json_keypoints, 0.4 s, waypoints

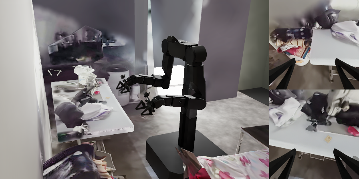R 457 -230 85, 86 9 -51, 14 -99 7, 93. L 445 238 92, 94 3 -35, 2 -100 -2, 99. Camera 972 1636 798, -31 -89 -34, -94 33 0
{"right": {"points": [354.3, -240.7, 146.3, 448.9, -174.2, 81.4, 465.0, -285.8, 88.9]}, "left": {"points": [332.5, 235.3, 133.5, 446.1, 178.8, 90.6, 443.9, 297.9, 93.2]}}

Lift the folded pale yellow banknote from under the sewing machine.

{"right": {"points": [409.3, -265.5, 156.1, 468.5, -198.7, 60.4, 507.9, -294.4, 75.0]}, "left": {"points": [332.5, 235.3, 133.5, 446.1, 178.9, 90.6, 443.9, 297.8, 93.2]}}
